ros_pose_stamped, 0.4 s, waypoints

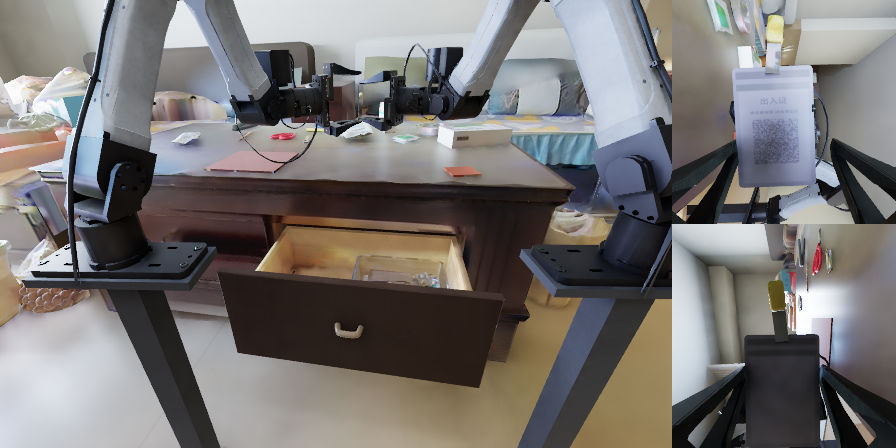R 469 -7 148, 42 91 -1, -2 -1 -100, 78. L 428 14 158, 40 -92 1, -1 1 100, 98. Camera -315 8 225, 89 7 -46, 6 -100 -3
right_pose: {position: {x: 0.4685, y: -0.0071, z: 0.1483}, orientation: {x: -0.694, y: 0.158, z: -0.145, w: 0.687}}
right_gripper: {position: 0.0776}
left_pose: {position: {x: 0.4275, y: 0.0143, z: 0.1579}, orientation: {x: 0.689, y: 0.142, z: 0.147, w: 0.696}}
left_gripper: {position: 0.0982}

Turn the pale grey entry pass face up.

right_pose: {position: {x: 0.4686, y: -0.0071, z: 0.1479}, orientation: {x: -0.695, y: 0.159, z: -0.144, w: 0.687}}
right_gripper: {position: 0.0735}
left_pose: {position: {x: 0.4329, y: 0.0090, z: 0.1512}, orientation: {x: 0.693, y: 0.157, z: 0.144, w: 0.689}}
left_gripper: {position: 0.0929}
